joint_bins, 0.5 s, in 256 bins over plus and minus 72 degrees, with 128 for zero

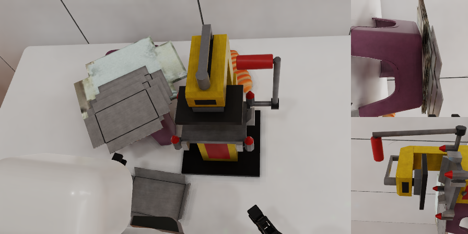R joints -25 86 -154 -62 17 -85 87, 163 -179 199, 76 64 5, 7 -1 -100, 34. L joints 40 -121 -44 -69 -4 -55 101, 276 121 145, 97 -24 -2, 1 -4 100, 22. Camera -1 -197 859, 46 24 -85, 12 -97 -21

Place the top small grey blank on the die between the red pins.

128 128 128 128 128 128 128 138 127 126 128 132 127 124 127 92
